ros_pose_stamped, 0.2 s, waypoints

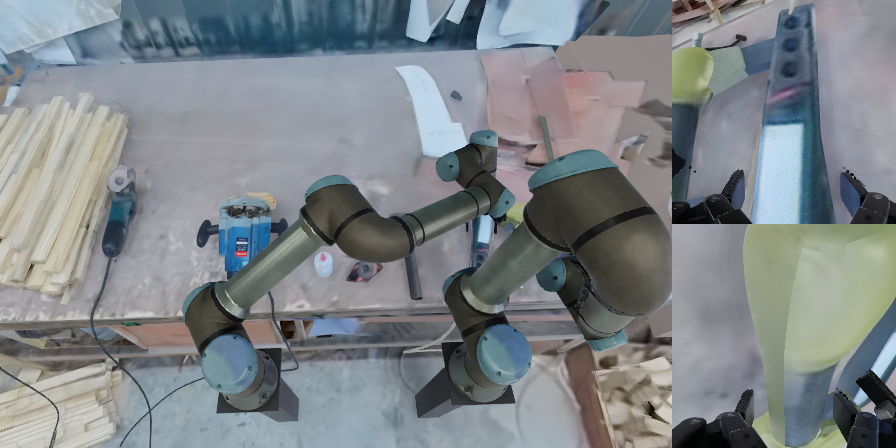R 382 -530 36, 68 22 -70, 20 86 47, 67. L 428 -411 25, -46 -13 -88, 25 93 -27, 79. Camera -188 49 1080, 53 1 -85, -3 -100 -3
right_pose: {position: {x: 0.3824, y: -0.5298, z: 0.0364}, orientation: {x: 0.181, y: 0.904, z: 0.190, w: 0.337}}
right_gripper: {position: 0.0672}
left_pose: {position: {x: 0.4278, y: -0.4108, z: 0.0254}, orientation: {x: -0.154, y: -0.957, z: 0.104, w: 0.224}}
left_gripper: {position: 0.0793}

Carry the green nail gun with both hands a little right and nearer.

right_pose: {position: {x: 0.3825, y: -0.5282, z: 0.0362}, orientation: {x: 0.181, y: 0.904, z: 0.190, w: 0.338}}
right_gripper: {position: 0.0106}
left_pose: {position: {x: 0.4278, y: -0.4108, z: 0.0294}, orientation: {x: -0.153, y: -0.957, z: 0.108, w: 0.223}}
left_gripper: {position: 0.0237}
